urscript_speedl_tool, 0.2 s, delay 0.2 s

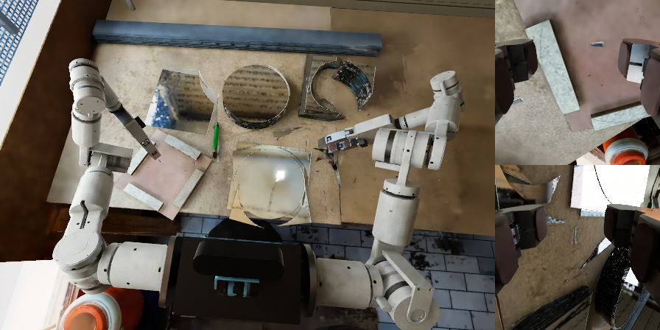R 349 1026 422, -73 68 -2, -68 -73 2, 76. L -413 996 405, 1 100 -7, 67 -6 -74, 102. Camera 1088, 1 95 31, 100 -1 0

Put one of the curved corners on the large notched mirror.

speedl(in_tool([-0.004, -0.005, 0.011, -0.01, 0.01, 0.00]), a=5) # right
rq_move(123) # right
speedl(in_tool([0.000, 0.000, 0.000, 0.00, 0.00, 0.00]), a=5) # left
rq_move(0) # left
